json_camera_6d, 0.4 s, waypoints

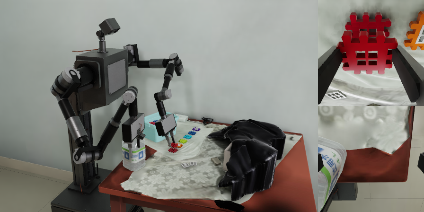R -117 210 1473, 1 94 35, -36 33 -87, 82. L 77 222 1815, 29 94 16, 51 -30 81, 43. Camera 881, 0 -94 -34
{"right": {"position": [-0.117, 0.210, 1.473], "rotation": [0.934, 0.115, -0.339, -0.358, 0.333, -0.872], "gripper": 0.082}, "left": {"position": [0.077, 0.222, 1.815], "rotation": [-0.811, 0.155, 0.564, 0.507, -0.295, 0.810], "gripper": 0.043}}

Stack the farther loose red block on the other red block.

{"right": {"position": [-0.117, 0.210, 1.473], "rotation": [0.934, 0.115, -0.339, -0.358, 0.333, -0.872], "gripper": 0.082}, "left": {"position": [0.077, 0.225, 1.817], "rotation": [-0.811, 0.157, 0.564, 0.506, -0.294, 0.811], "gripper": 0.036}}
